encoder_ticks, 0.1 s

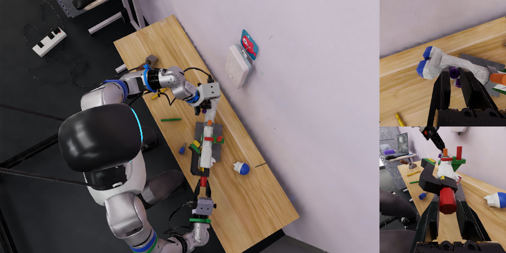R joints -11 -41 45 45 53 -50 60, 214 -109 104, 37 92 -15, 92 -38 -7, 22. L joints -33 32 -10 -4 -76 72 38, 318 145 136, 53 -14 -83, -17 -98 6, 15. Camera 148 -161 1067, 8 26 -96, 95 -30 0
1923,1585,2564,2560,2651,1476,2734,22,1678,2415,1932,1997,1185,2872,2479,15

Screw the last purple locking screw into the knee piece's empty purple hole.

1923,1585,2564,2560,2651,1476,2734,0,1619,2574,1711,1961,1404,2785,2129,11
